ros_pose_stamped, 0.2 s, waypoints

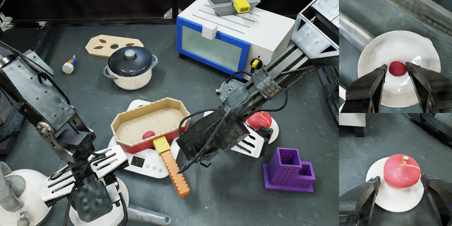R -33 -185 28, 54 -74 -41, -71 -66 24, 62. L -212 149 20, -23 -14 -96, -51 86 0, 27. Camera -425 2 559, 63 2 -77, 1 -100 -2
right_pose: {position: {x: -0.0329, y: -0.1847, z: 0.0278}, orientation: {x: 0.793, y: -0.277, z: 0.447, w: 0.308}}
right_gripper: {position: 0.0624}
left_pose: {position: {x: -0.2124, y: 0.1488, z: 0.0195}, orientation: {x: 0.261, y: -0.956, z: 0.037, w: 0.129}}
left_gripper: {position: 0.0273}

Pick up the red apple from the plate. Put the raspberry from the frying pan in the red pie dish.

right_pose: {position: {x: -0.0326, y: -0.1831, z: 0.0306}, orientation: {x: 0.798, y: -0.276, z: 0.442, w: 0.303}}
right_gripper: {position: 0.0630}
left_pose: {position: {x: -0.2119, y: 0.1503, z: 0.0184}, orientation: {x: 0.264, y: -0.956, z: 0.032, w: 0.125}}
left_gripper: {position: 0.0120}
